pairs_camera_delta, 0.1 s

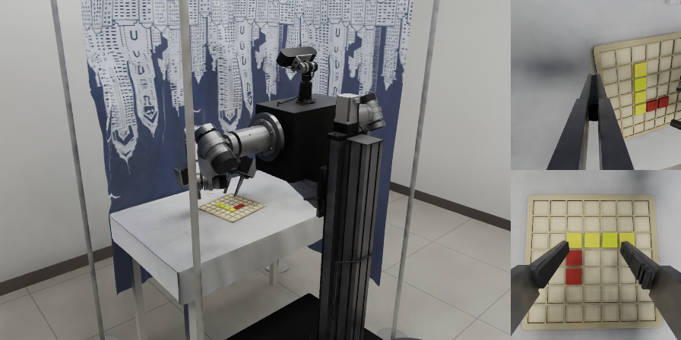R -111 101 2006, -33 94 -5, -75 -23 61, 56. L -246 116 1958, 8 85 52, 75 -40 53, 0. Camera 856, 0 -94 -34

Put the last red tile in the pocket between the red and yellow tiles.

done
